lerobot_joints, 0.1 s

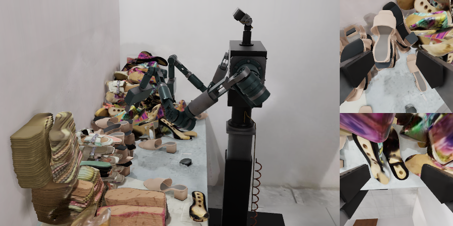R joints -71 73 100 -112 16 133 -5, 424 -423 204, -1 -2 -100, 2 -100 2, 80. L joints -137 -104 151 -78 -18 81 -38, 594 -39 295, 45 -32 -83, -51 -86 6, 67. Camera 120 1767 941, 13 -93 -34, -99 -14 0
{"right_j1.pos": -71.1, "right_j2.pos": 72.8, "right_j3.pos": 99.7, "right_j4.pos": -111.7, "right_j5.pos": 15.9, "right_j6.pos": 133.0, "right_j7.pos": -5.1, "right_grip.pos": 100, "left_j1.pos": -136.6, "left_j2.pos": -103.5, "left_j3.pos": 151.0, "left_j4.pos": -77.6, "left_j5.pos": -18.0, "left_j6.pos": 80.9, "left_j7.pos": -37.8, "left_grip.pos": 84}

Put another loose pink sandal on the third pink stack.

{"done": true}
